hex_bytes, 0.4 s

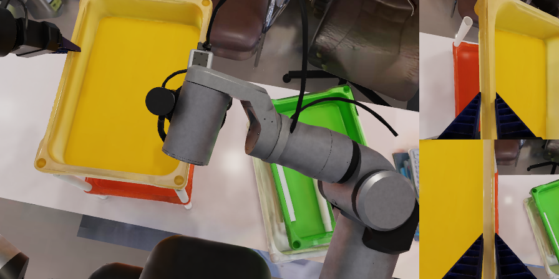R -35 683 283, -8 88 47, 98 15 -11, 19. L -304 679 423, 48 81 35, 88 -47 -11, 23. Camera 1123, 0 95 30, 100 0 0

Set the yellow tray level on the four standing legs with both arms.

7F77BF80D7FD801808FFF8077BF7ED800800800FFF
